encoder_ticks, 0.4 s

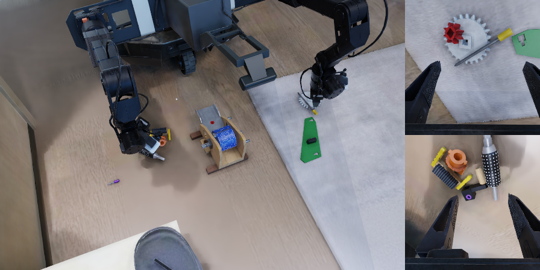R joints -4 83 -26 -34 17 -31, 191 -305 132, -12 22 -97, 46 -85 -25, 59. L joints 3 89 -43 -22 16 -57, 253 394 122, -8 32 -95, 82 -51 -24, 92. Camera 806 -337 1129, -47 20 -86, 39 92 0
2007,2991,1754,1662,2242,1693,59,2077,3056,1557,1797,2227,1399,92

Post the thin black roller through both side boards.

2102,3055,1703,1649,2056,1674,44,2077,3056,1557,1797,2227,1399,93
